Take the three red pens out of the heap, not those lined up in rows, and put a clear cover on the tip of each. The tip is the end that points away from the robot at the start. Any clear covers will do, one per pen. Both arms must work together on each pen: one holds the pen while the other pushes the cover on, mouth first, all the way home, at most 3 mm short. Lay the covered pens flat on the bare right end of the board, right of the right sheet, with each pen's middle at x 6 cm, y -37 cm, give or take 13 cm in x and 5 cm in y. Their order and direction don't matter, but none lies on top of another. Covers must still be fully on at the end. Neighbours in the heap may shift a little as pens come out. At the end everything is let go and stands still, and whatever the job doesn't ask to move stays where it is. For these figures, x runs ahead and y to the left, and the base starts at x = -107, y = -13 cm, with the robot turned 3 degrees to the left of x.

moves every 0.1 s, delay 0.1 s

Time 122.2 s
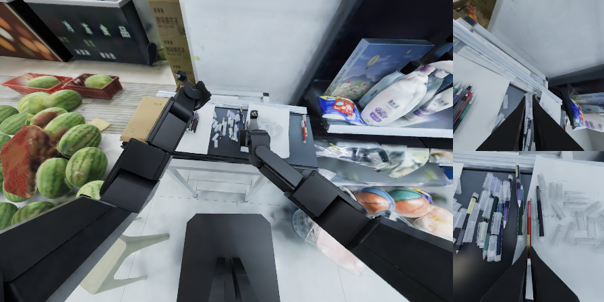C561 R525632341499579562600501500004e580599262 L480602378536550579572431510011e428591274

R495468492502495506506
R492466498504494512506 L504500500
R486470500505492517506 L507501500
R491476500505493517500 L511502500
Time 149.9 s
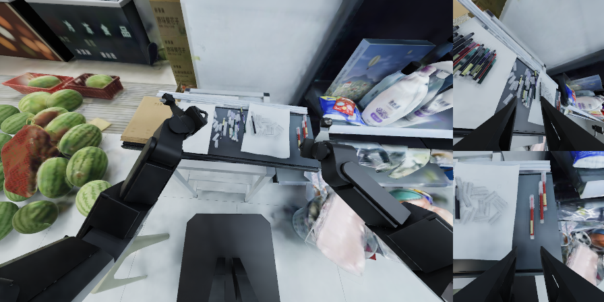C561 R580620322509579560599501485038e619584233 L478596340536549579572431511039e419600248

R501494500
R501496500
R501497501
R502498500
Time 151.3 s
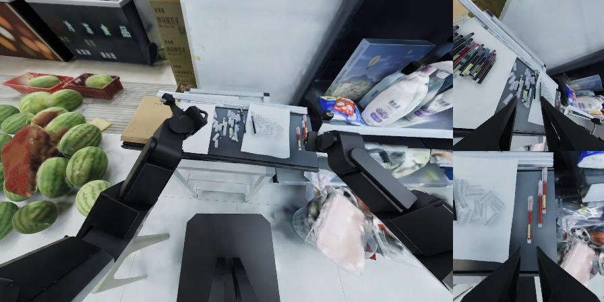C561 R584619327505587550599501488024e621580240 L478596340536549579572431511039e419600248

R524506522491504500490
R518513517494503500491
R511519514494501501493
R511521515494503501495
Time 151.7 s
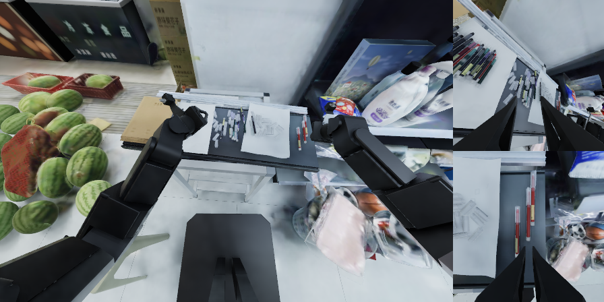C561 R593622335507591540599499486009e622577247 L478596340536549579572431511039e419600248

R503515513496502502495
R494516507497500503500e495500511
R493516505e496500508
R495514504
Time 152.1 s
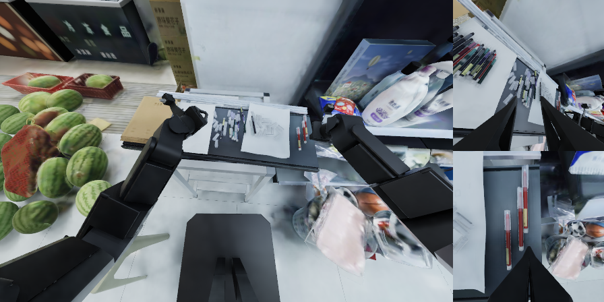C561 R595627338507593536599499484000e621577250 L478596340536549579572431511039e419600248

R497511504
R494509504
R491510504
R491511503
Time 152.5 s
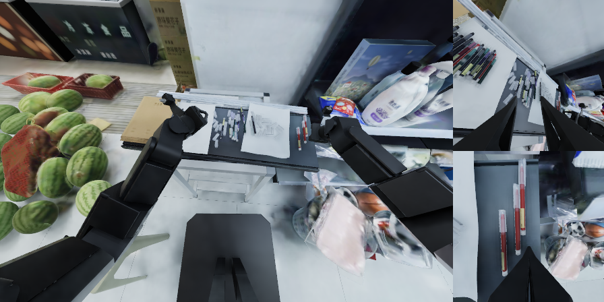C561 R597630339508593536599498484000e621577251 L478596340536549579572431511039e419600248

R491511502
R492509502
R492509501
R491508501
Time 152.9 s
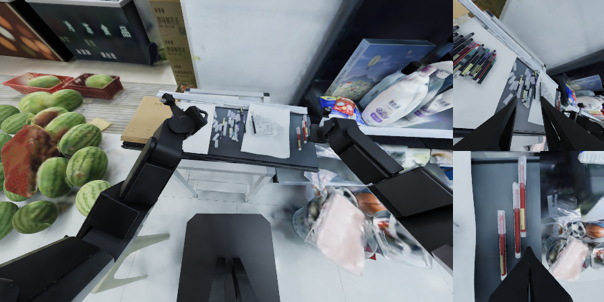C561 R597631339508593537599498484000e620577251 L478596340536549579572431511039e419600248

R491507501
R491506501
R491506501
R494503502
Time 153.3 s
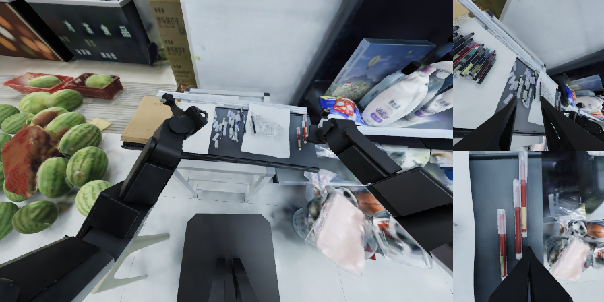C561 R596633339507593536599499484000e620578251 L478596340536549579572431511039e419600248

R497500502
R500498502
hold
hold
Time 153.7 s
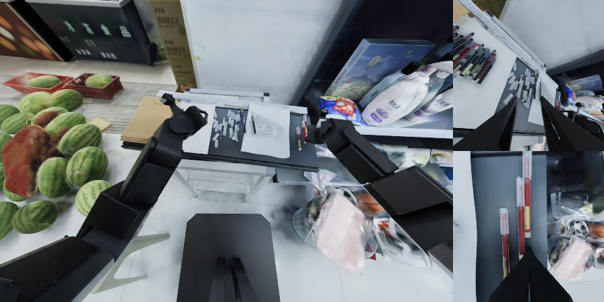C561 R595633339506593535599500484000e619578252 L478596340536549579572431511039e419600248

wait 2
R500500503
R501500506
R501500508
R501500508
R501500505
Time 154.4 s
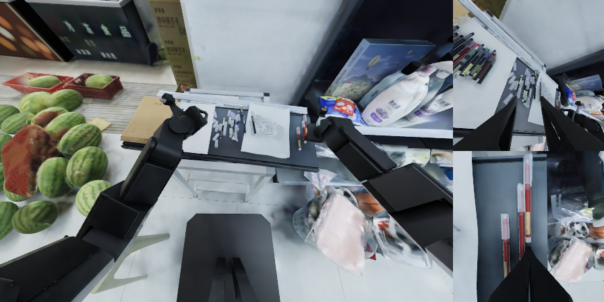C561 R595633342506593535599500484000e619578253 L478596340536549579572431511039e419600248

R501500504
R501500504
R501501505
R501501504
